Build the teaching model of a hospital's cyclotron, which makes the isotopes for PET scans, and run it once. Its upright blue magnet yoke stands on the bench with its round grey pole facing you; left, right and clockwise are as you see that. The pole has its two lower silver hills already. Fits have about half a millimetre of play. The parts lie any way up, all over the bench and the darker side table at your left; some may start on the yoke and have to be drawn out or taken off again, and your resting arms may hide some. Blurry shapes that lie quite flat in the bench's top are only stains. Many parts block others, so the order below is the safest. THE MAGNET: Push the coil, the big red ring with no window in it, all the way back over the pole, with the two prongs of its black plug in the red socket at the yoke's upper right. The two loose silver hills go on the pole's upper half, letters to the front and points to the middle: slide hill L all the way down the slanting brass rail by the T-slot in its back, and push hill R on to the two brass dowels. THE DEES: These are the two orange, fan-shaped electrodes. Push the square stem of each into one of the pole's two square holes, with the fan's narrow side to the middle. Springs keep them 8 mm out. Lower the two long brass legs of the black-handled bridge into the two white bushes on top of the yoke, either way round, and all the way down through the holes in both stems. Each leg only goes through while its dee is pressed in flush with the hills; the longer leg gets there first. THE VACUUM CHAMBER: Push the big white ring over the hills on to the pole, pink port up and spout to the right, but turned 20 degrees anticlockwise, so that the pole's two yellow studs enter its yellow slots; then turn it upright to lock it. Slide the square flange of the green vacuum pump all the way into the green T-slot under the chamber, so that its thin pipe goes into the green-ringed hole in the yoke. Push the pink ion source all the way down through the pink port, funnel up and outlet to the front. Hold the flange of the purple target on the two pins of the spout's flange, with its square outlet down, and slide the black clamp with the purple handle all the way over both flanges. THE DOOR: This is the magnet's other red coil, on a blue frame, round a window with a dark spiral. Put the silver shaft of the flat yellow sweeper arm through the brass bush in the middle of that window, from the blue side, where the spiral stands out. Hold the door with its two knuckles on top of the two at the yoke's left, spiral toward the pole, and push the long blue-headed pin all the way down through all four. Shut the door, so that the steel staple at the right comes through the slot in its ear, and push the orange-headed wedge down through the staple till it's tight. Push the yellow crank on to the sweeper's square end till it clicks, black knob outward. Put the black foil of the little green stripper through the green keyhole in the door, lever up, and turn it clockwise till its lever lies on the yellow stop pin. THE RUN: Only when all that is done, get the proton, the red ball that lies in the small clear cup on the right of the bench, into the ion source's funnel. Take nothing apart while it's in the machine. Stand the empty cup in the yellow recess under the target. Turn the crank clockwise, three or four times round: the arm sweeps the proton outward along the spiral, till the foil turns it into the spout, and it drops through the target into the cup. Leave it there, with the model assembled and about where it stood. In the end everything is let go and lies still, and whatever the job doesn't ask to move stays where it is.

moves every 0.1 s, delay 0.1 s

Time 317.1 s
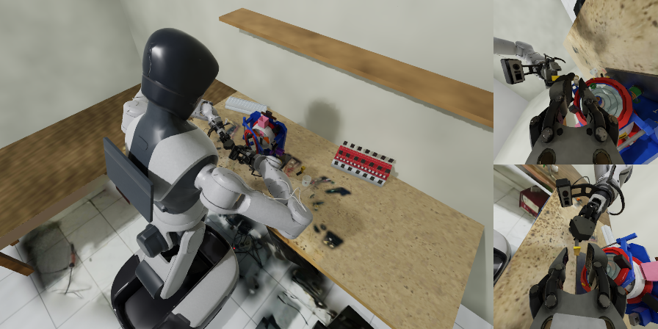C550 R487737470433528569544440567027e544698353 L481743483553540425518581556007e381679510

R499501498500499500481
R499501499500499500490
R499501499500500500490
R500501499500500500490
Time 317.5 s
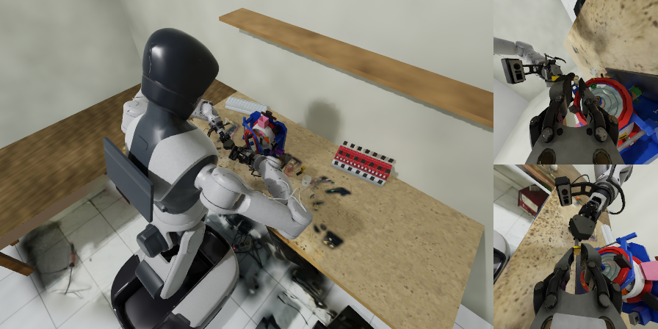C550 R487737470433528569544440567011e544698353 L481743483553540425518581556007e381679510

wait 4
L500500501500500500514
L500500501500500500511
L500500501500500500508
hold
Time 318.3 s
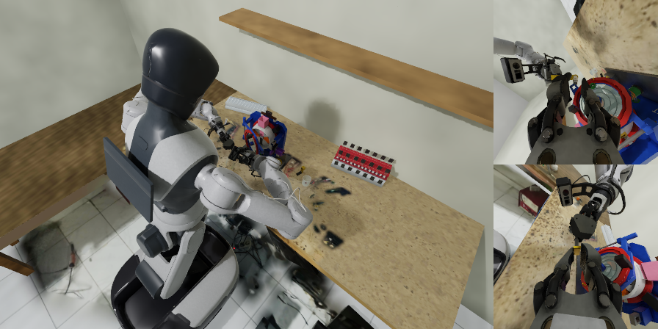C550 R487737470433528569544440567011e544698352 L481743484553540425518581556017e381679510

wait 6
R512501493500501498490 L493494510
R524502486501503496490 L485488521
R529502483502503496490 L485488526498496500500
R528502482501502497490 L488489522496493500500
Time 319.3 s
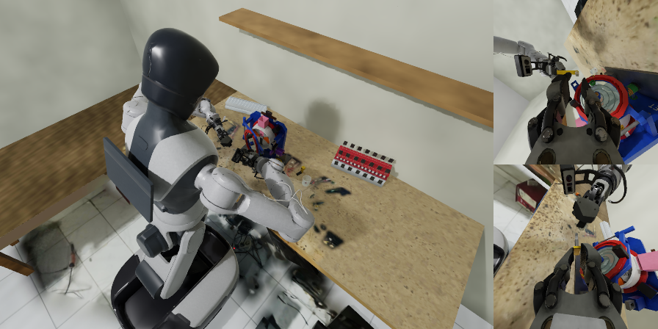C550 R493738466436530571543438565011e545696348 L477740488553539425518582555017e379677510

R529502482501502497490 L493495513492489500500
R530502482501503497490 L498498506489486500500
R531503483501503497490 L499502500487485501500
R531503483501502497490 L501502500487485501500e483510492
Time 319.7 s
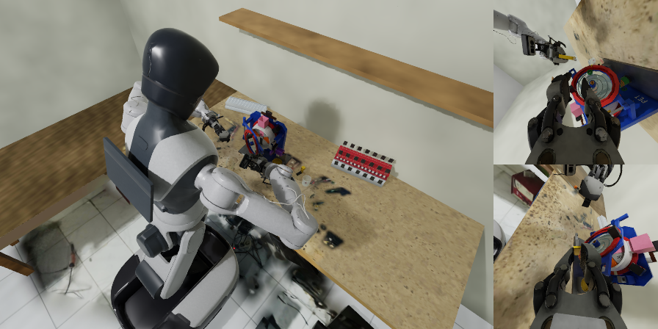C550 R504739459439531573542435563011e545691340 L476737493566529431510588546017e373677509

R531503483501502497490 L502503499487486501505e484511491
R531503483501503497490 L503501499487485500505
R531502482500503498490 L504503498488485500500
R530503482500502498490e501485489 L504504497488485501500
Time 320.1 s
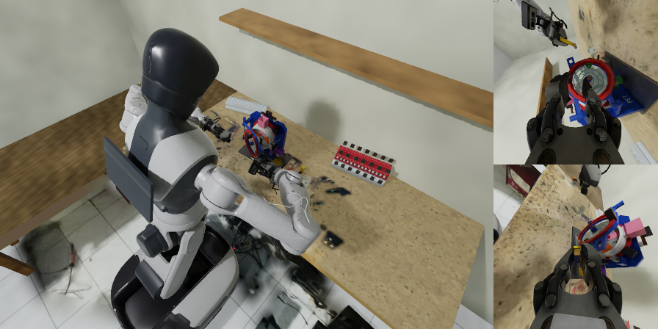C550 R516740452442532575542432561011e545686335 L477737494580517443501595530021e367680506

R530503483501502497490 L504504496487486501500
R531503483501503496490 L504504496487486500500
R531502483501503496490 L505505496487485500500
R530503482501503496490 L505505495487486501500
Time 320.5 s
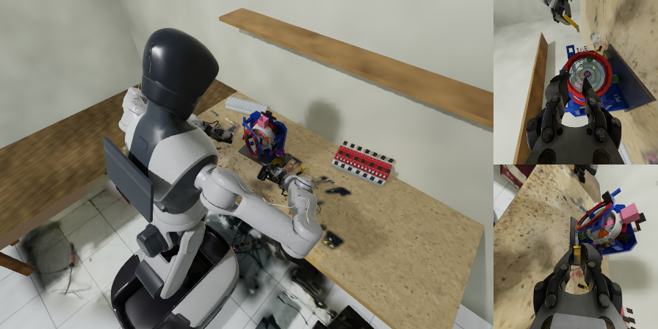C550 R528741445446533577541430559011e545682330 L480738493591508460497599512021e364682504

R518502489501502497490 L506505494487486501500
R506501496 L506504495488486501500
L506505493487486500505
L507505494487486500505
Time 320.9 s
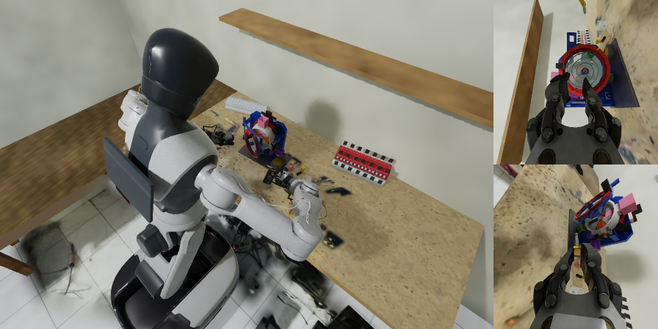C550 R535742442449534579540428557011e544680328 L483739492598503480496600493022e363685502

L508505493487486500505
L508504494487486500500e499517491
L508504494487486500500e500518490
L508504495487486500500
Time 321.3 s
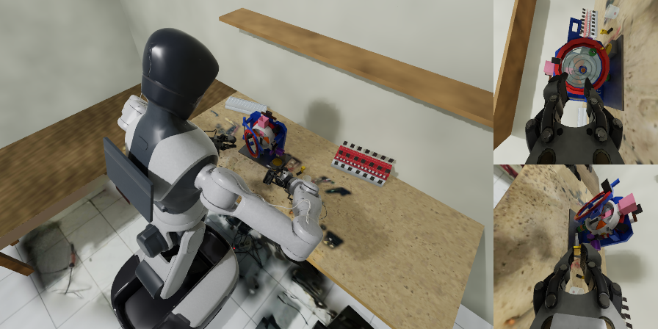C550 R534742441449534579540428557011e544680328 L486741491600501502500597475027e363691499

L509503494487486500500
L509503495487486500500
L509503495487486499500
L509503496487485499500
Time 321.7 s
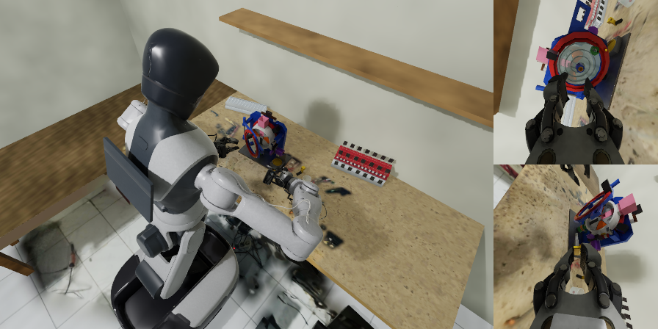C550 R534742441448534579540428557011e544680328 L490743490597503523507591458028e366698496

L510504496487485500500
L510503496487486500500e509525481
L506501496493492499500e503517485
L504501498494493499500
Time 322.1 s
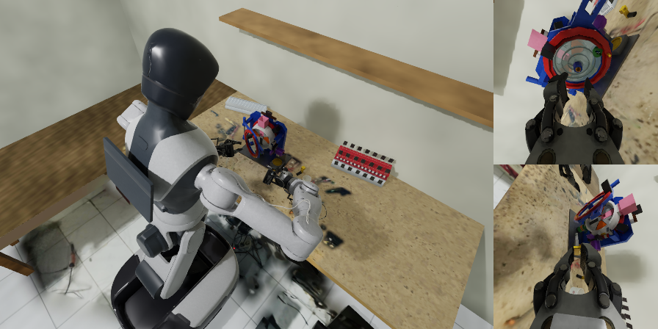C550 R534742441448534579540428557011e544680328 L494744489591508541517582446028e370707491

L505503501492490500500
L506502499492491500500
L506501500492492500500
L505501502492490500500e507516482
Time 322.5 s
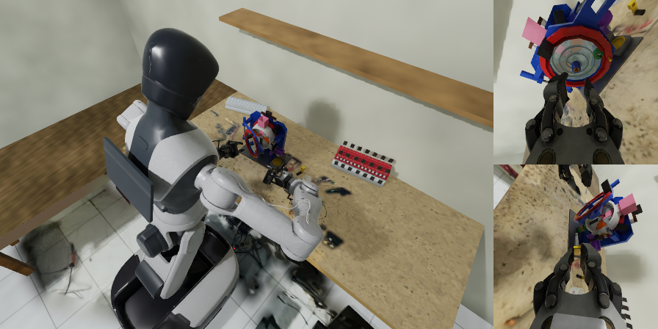C550 R534742441448534579540428557011e544680328 L496745489585513551524576440028e374712486

L506501502492490499500e507518479
L503502500495494499500
hold
hold
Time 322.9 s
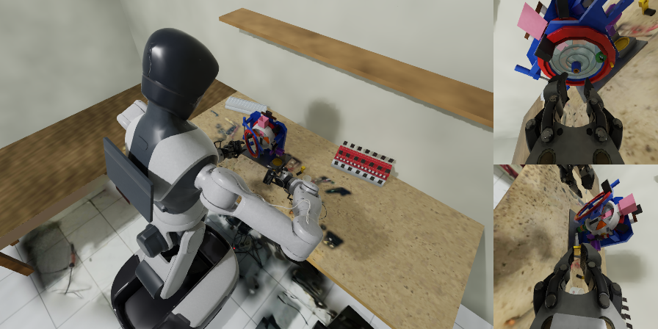C550 R534742441448534579540428557011e544680328 L498745489579517559532571437028e377717481

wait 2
L506502505
L513503510
L516502512
L514501510
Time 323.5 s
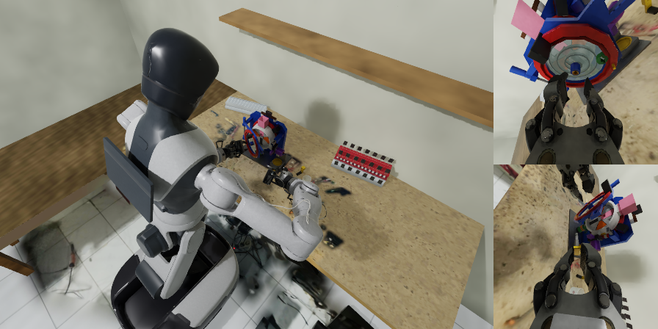C550 R534742441448534579540428557011e544680328 L501747492579517559532571437028e379717481

L511501508501500501500
L507500504e503504495
L505500504e502504494
L505502504
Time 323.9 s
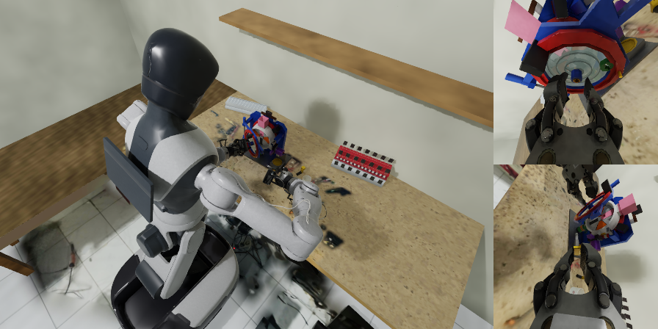C550 R534742441448534579540428557011e544680328 L505747494579517559531572438028e382718480

L506502504
L507501504
L507500504
L505500504
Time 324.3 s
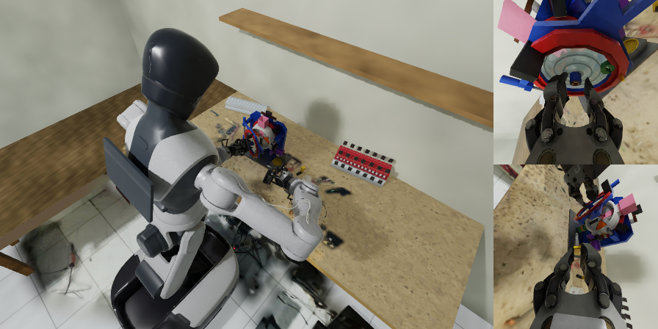C550 R534742441448534579540428557011e544680328 L507748496579517559531571437028e383719480

L503499502500500500472
L501500501500500500472
L501500500500501500478
L501500500500501500478
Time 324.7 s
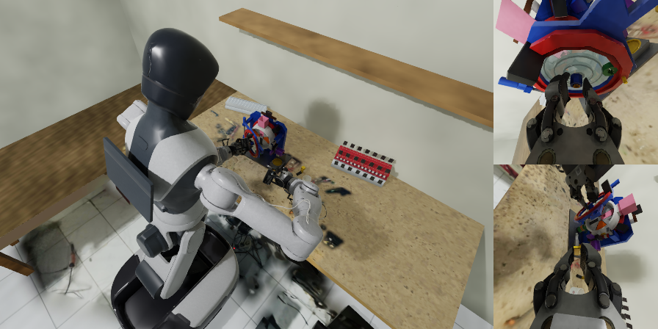C550 R534742441448534579540428557011e544680328 L507748497579517559532571437022e384719480

L501500500500500500478
hold
hold
hold
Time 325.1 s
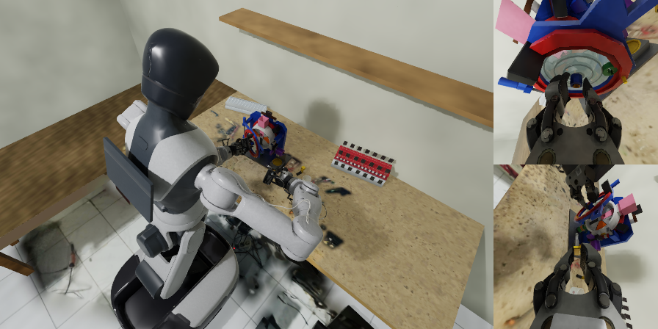C550 R534742441448534579540428557011e544680328 L508748497579517559532571437022e383718480

hold
L493500497500508500490
L486500495500516500490
L481500496500518501490
L481500497500517501490
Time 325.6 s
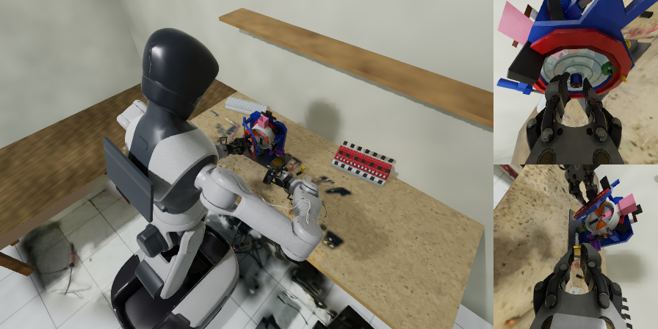C550 R534742441448534579540428557011e544680328 L504748496587517547522571433022e377714484

L481500499500517500490
L481500500500517500490
L481500501500517501490
L481500502500517500490
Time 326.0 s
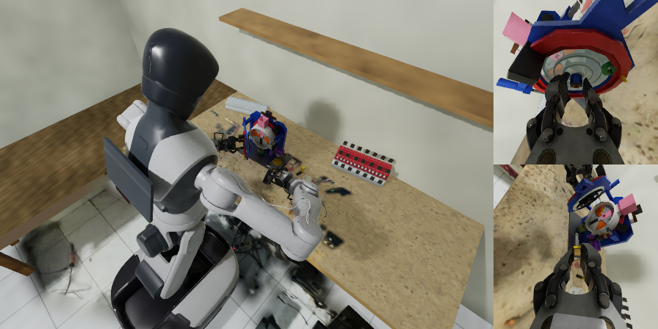C550 R534742441448534579540428557011e544680328 L497748495596518522503571430022e366704491

L482500504500517500490
L482500505501517500490
L482500506501517500490
L483500507500517500490
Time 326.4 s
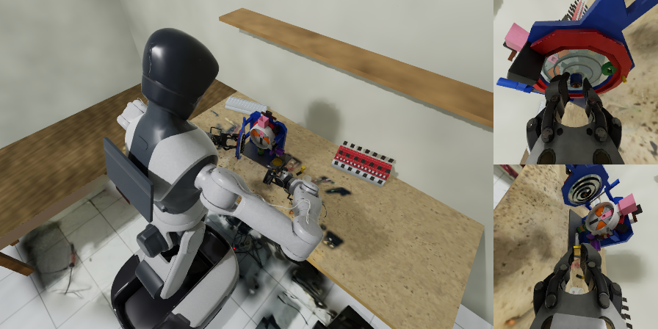C550 R534742441448534579540428557011e544680328 L490748496598518496485571431022e361696495

L490500505500510500490
L492500505501508500490
L491500505501511500490
L491500506501511500490
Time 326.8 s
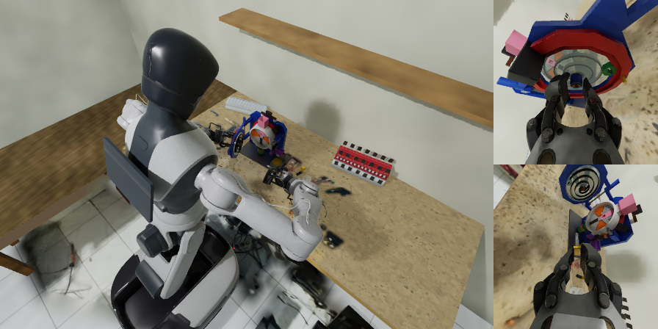C550 R534742441448534579540428557011e544680328 L485748498596518479473571435022e361693497

L495500504500505500490
L496500503500504500490
L495500503500506500490
L495500504501507500490
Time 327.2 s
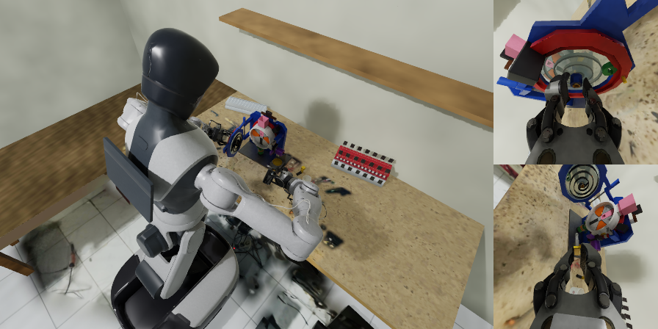C550 R534742441448534579540428557011e544680328 L482748500593518469466571438022e363692498

L495500504501507500490
L495500504500507500490
L497500503500504500490
hold
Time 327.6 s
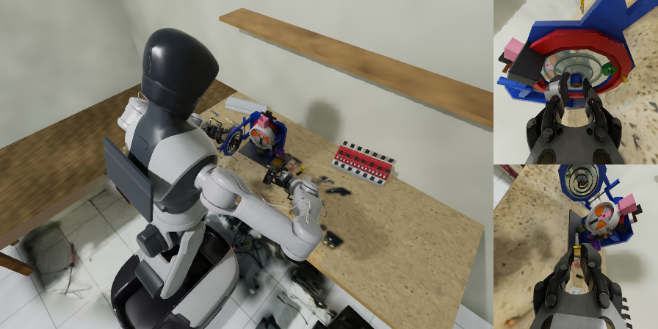C550 R534742441448534579540428557011e544680328 L480748502590518460460571442022e365692500

hold
hold
R491500510
R481500521
R474499526
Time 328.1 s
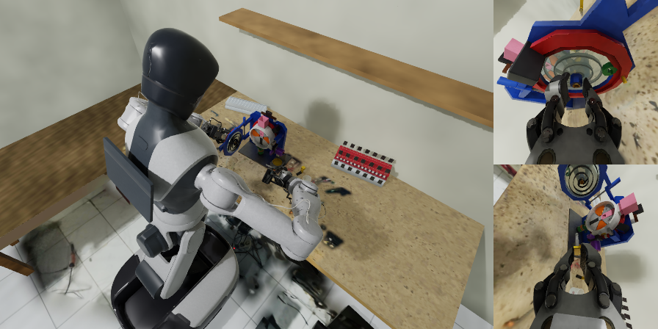C550 R533742444449534579540428557011e544681329 L480748502590518460460571442022e366692500

R474498526
R474498526
R474498526
R474498525
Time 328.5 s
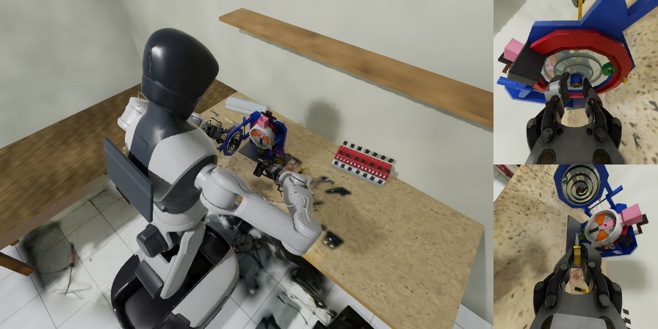C550 R523742454449534579540428557011e546685335 L480748502590518460460571442022e366692500

R474498525
R474497525
R474497525
R473498525e503507524
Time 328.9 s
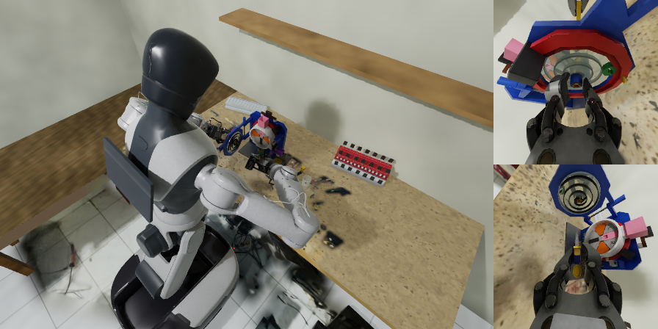C550 R513742464449534579540428557011e546690342 L480748502590518460460571442022e366692500

R473498525e503506525
R474499522
R478498519
R482499515
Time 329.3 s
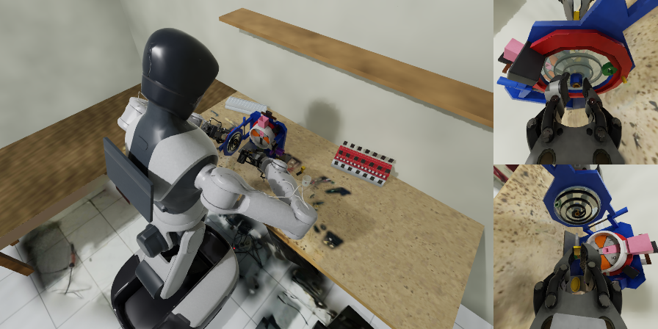C550 R503742473449534579540428557011e547693351 L480748502590518460460571442022e366692500

R490499508
R493500506
R493501507
R491501507
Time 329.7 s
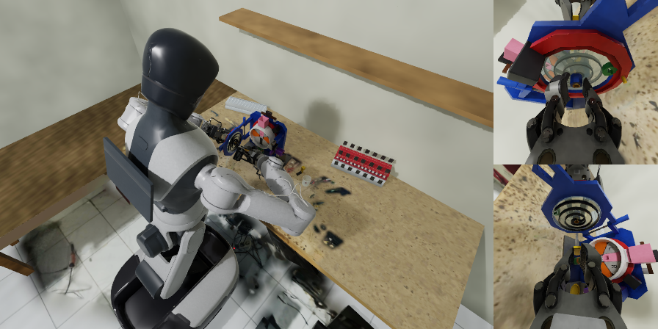C550 R499741477448534579539428557011e546695355 L480748502590518460460571442022e366692500

R493501506
R495501505
R495502505
R495502505
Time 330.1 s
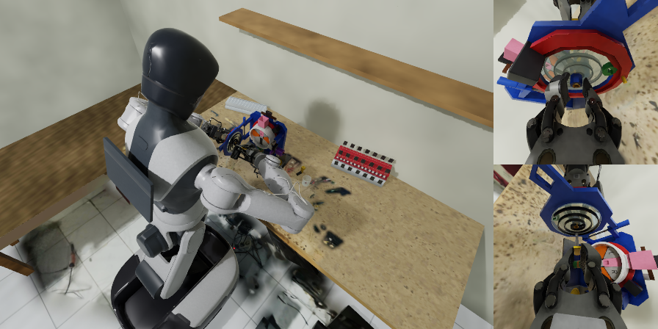C550 R496741479448534579539428557011e546696357 L480748502590518460460571442022e366692500

R495501505
R497501503
R499502501
R501502500
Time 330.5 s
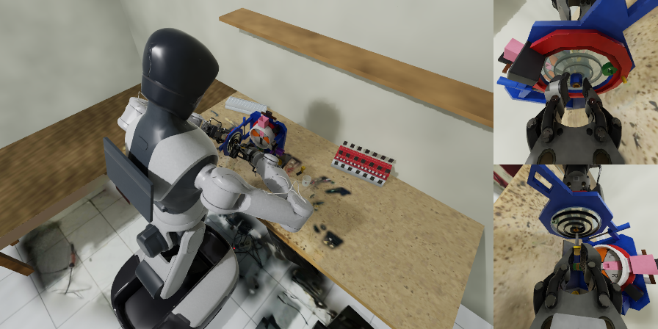C550 R494741480448534579539428557011e546697359 L480748502590518460460571442022e366692500

R501502500
R501502500
R501502500
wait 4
R498501502
R496501504499499500490
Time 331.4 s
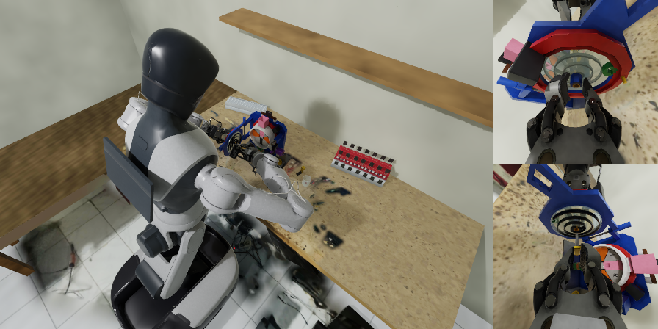C550 R494742481448534579540428557011e546697359 L480748502590518460460571442022e366692500

R495501505
R497500504
R498500502
hold
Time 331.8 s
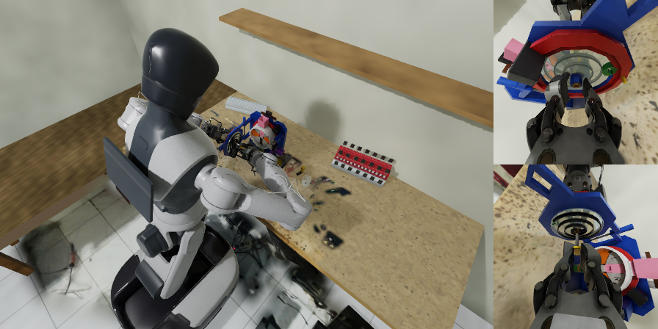C550 R493742482448534578539429558011e545697361 L480748502590518460460571442022e366692500

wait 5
R499500501
R498500501
R497499502
R497499502
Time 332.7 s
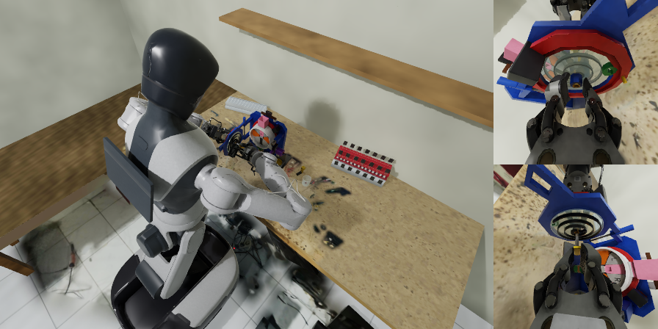C550 R493742482448535578539429558011e545698361 L480748502590518460460571442022e366692500

R496499502
R495500502
R496500502
R497499502
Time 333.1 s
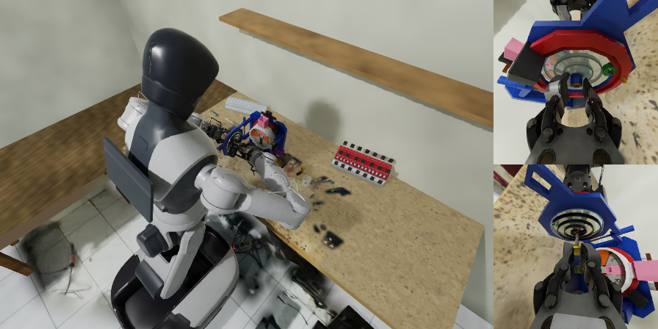C550 R492742483448535578539429558011e545698361 L480748502590518460460571442022e366692500

R497499502
R497500501 L501500499
R497500501 L501500499
R498500501 L502500498
R498500501 L502500498
R498500501 L501500499
R498500501 L501500499
R498500501 L502500498
R498500501 L502500498
R498500501 L501500499
R498500501 L501500499
R499499499500500502490 L502500498
R501498497500500503490 L502500498
R500498498 L501500499
R500500501
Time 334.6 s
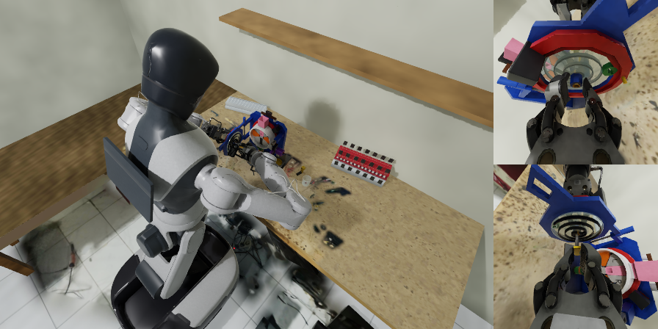C550 R492742482447534578540430558011e545698361 L480748502590518460460571442022e366692500

hold
hold
hold
R500499500
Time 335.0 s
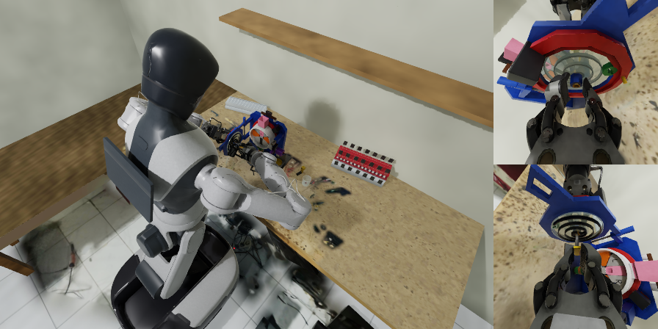C550 R491742482447533578541430558011e545698361 L480748502590518460460571442022e366692500

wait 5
R500500501
R500501500
hold
R500501499
R499500499
R500499499
hold
R501499501
R501499502
R501501501
R500502501
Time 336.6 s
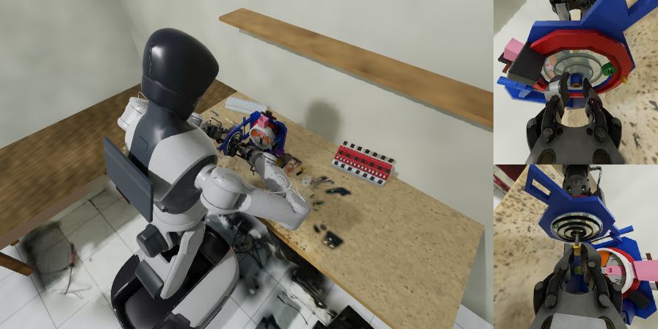C550 R492742483447533578541430558011e545698361 L480748502590518460460571442022e366692500

R500502500
R499502498
R499501499
R499500500
hold
R498500501
R498500501
R498500500
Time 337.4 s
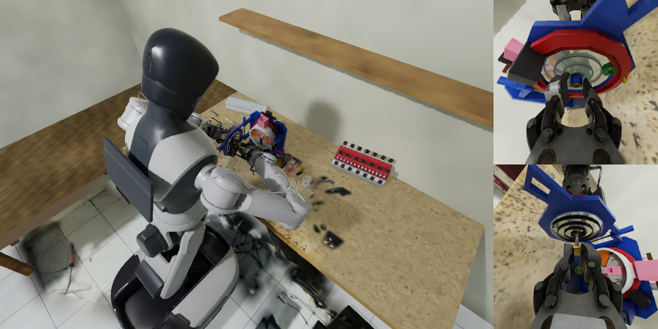C550 R492742483447533578541430558011e545698362 L480748502590518460460571442022e366692500

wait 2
R497500502
R494500504
R494500504
R495501504
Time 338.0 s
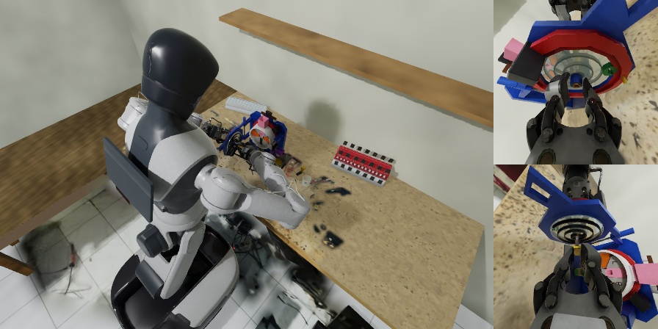C550 R490742484447533578541430558011e545699363 L480748502590518460460571442022e366692500

R497501503
hold
hold
hold
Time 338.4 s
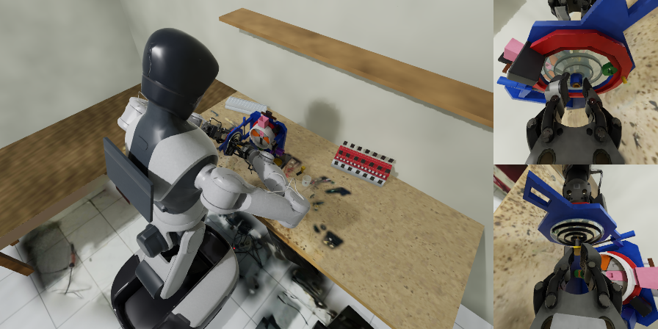C550 R489742485447533578541430558011e544699364 L480748502590518460460571442022e366692500

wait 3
R499500501
R497500502
R497500502
R497500502
R497500502
R498500502
